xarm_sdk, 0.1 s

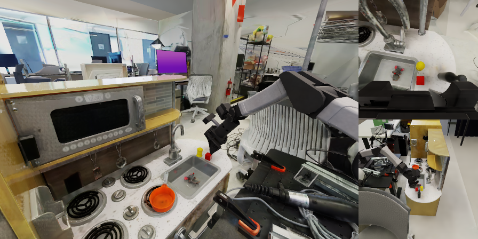R 561 -167 70, 56 14 -82, 23 -97 0, 55. Camera 228 402 481, 67 -64 -36, -69 -73 2
arm.set_servo_cartesian([561.1, -167.5, 70.1, -179.7, -35.1, 13.1])
arm.set_gripper_position(629)

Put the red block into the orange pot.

arm.set_servo_cartesian([567.8, -166.6, 58.1, -179.7, -35.1, 12.3])
arm.set_gripper_position(622)
